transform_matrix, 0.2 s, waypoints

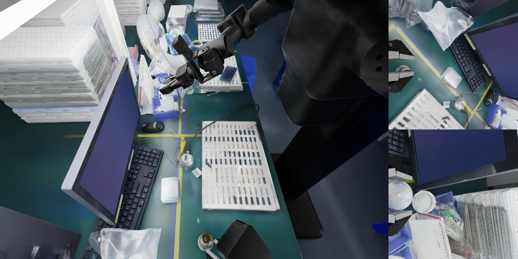R 439 -145 229, 85 -4 -53, -10 -99 -9, 45. L 290 401 249, 45 -46 -77, -71 -70 0, 18. Camera 334 431 681, -1 -62 -78, -100 3 -1
right matrix: 0.519 -0.104 0.849 0.439 -0.134 -0.990 -0.040 -0.145 0.844 -0.093 -0.528 0.229; gripper: 0.045
left matrix: 0.537 -0.711 0.455 0.290 -0.546 -0.704 -0.455 0.401 0.644 -0.004 -0.765 0.249; gripper: 0.018

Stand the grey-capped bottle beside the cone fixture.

right matrix: 0.541 0.146 0.828 0.451 -0.082 -0.971 0.225 -0.033 0.837 -0.190 -0.513 0.208; gripper: 0.000
left matrix: 0.537 -0.710 0.456 0.290 -0.545 -0.704 -0.455 0.401 0.644 -0.004 -0.765 0.249
